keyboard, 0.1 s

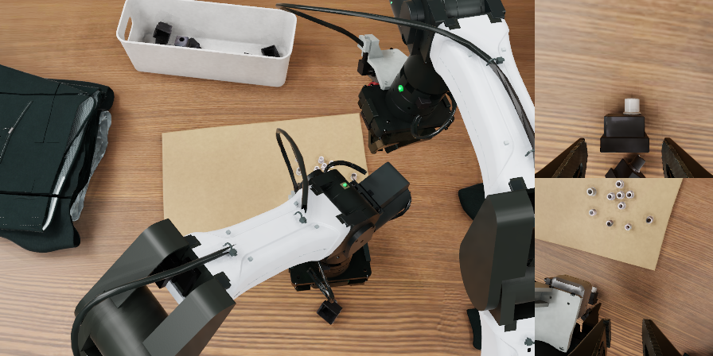R 134 739 389, -22 97 -10, 93 24 27, 22. L 63 876 254, 0 100 -1, 99 0 10, 46. Camera 910, -2 91 42, 100 2 0

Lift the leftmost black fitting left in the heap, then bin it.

-
